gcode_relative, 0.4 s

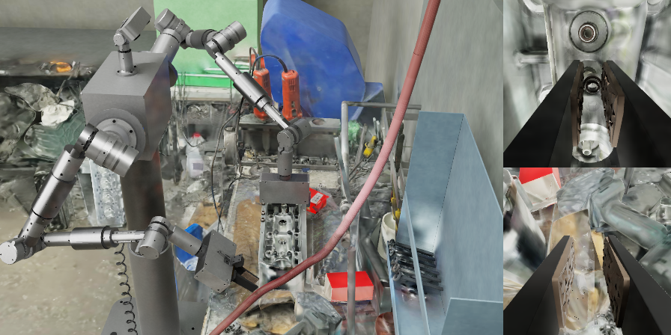R 372 -437 157, 78 2 -62, 0 -100 -2, 19. L 437 -117 121, 1 1 -100, 100 4 1, 12. Camera 487 -1560 1301, -9 82 -56, 99 10 0

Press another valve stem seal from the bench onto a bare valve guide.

T1 G91 G1 X0.0 Y0.0 Z0.0 A0.0 B0.0 C0.0 S19.4
T2 G91 G1 X1.4 Y1.6 Z-4.4 A-0.2 B0.2 C0.0 S5.8
